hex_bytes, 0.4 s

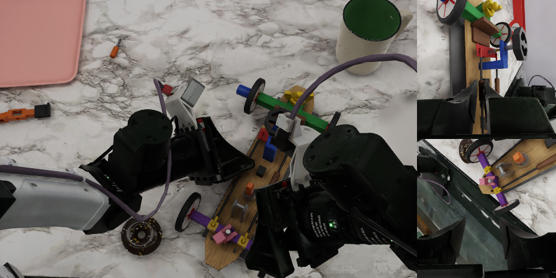R 53 546 92, -64 76 15, 73 53 43, 61. L 26 623 245, 82 36 45, 52 -80 -30, 10. Camera 697, -5 91 41, 100 5 0

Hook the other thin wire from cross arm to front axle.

8268667BA8838648AE4BA7FD7FF7F77F8802812C37
